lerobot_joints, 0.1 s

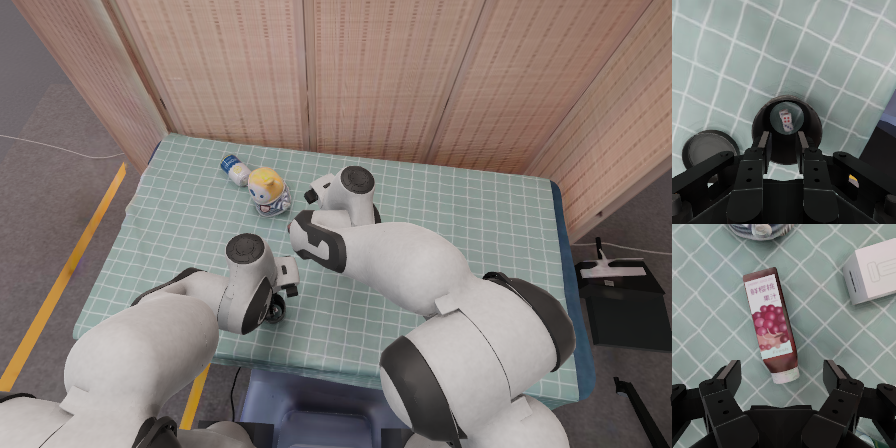R joints 41 17 -14 -125 22 154 -73, 544 28 132, 16 20 -97, 61 -79 -6, 72. L joints -4 -11 -10 -164 -4 153 18, 347 168 101, 1 1 -100, -96 -27 -1, 23. Camera 63 7 1041, 48 -1 -88, 3 -100 2
{"right_j1.pos": 41.0, "right_j2.pos": 16.9, "right_j3.pos": -14.0, "right_j4.pos": -125.2, "right_j5.pos": 22.3, "right_j6.pos": 153.6, "right_j7.pos": -73.4, "right_grip.pos": 85, "left_j1.pos": -3.8, "left_j2.pos": -11.4, "left_j3.pos": -10.5, "left_j4.pos": -164.1, "left_j5.pos": -3.6, "left_j6.pos": 153.0, "left_j7.pos": 18.0, "left_grip.pos": 28}

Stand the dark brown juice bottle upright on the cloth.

{"right_j1.pos": 40.1, "right_j2.pos": 17.6, "right_j3.pos": -12.6, "right_j4.pos": -125.2, "right_j5.pos": 23.6, "right_j6.pos": 155.5, "right_j7.pos": -76.9, "right_grip.pos": 85, "left_j1.pos": -3.9, "left_j2.pos": -15.1, "left_j3.pos": -8.0, "left_j4.pos": -162.0, "left_j5.pos": -3.9, "left_j6.pos": 146.9, "left_j7.pos": 25.2, "left_grip.pos": 28}
